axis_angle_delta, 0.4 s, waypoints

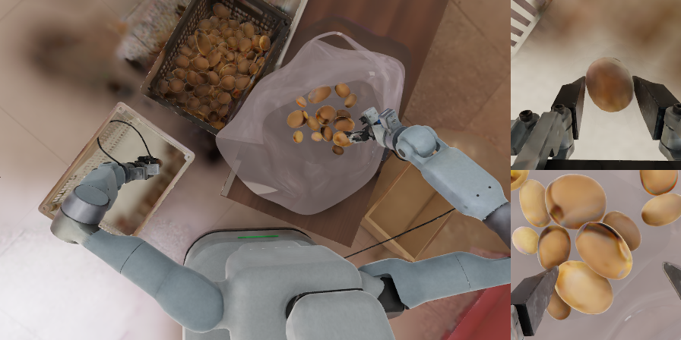R 453 -323 368, 29 16 -94, 57 -82 4, 89. L 328 397 35, 15 -40 -91, -99 -4 -15, 39. Camera 308 200 1468, -1 -15 -99, -2 -99 15

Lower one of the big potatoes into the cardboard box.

right position: 0.5 0.9 -5.4; rotation: -0.23 -0.96 -0.13 7.3; gripper: 8.8
left position: 0.0 0.0 2.2; gripper: 5.4
